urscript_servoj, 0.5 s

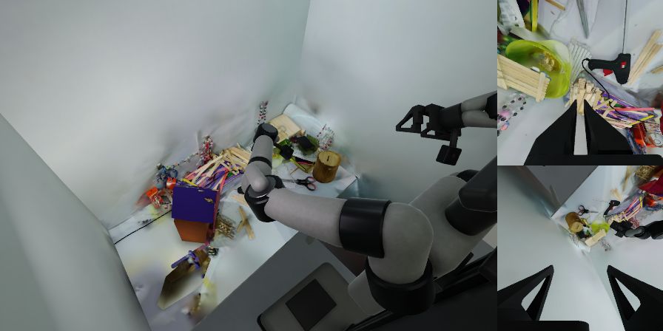R joints -139 130 -106 -141 -16 -44 -73, 200 -244 438, 57 2 -82, 46 82 34, 89. L joints -58 10 -64 -65 -44 -9 -62, 566 -19 150, 28 -4 -96, -50 85 -18, 11. Camera 23 432 955, 50 -37 -78, -58 -82 1
servoj([-2.4282, 2.2753, -1.8512, -2.4586, -0.2874, -0.7602, -1.2711]) # right
rq_move(2) # right
servoj([-1.0039, 0.1817, -1.1118, -1.1386, -0.7733, -0.1613, -1.0887]) # left
rq_move(223) # left

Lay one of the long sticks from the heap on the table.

servoj([-1.0489, 0.2007, -1.1213, -0.9771, -1.0754, -0.5510, -0.8081]) # left
rq_move(210) # left
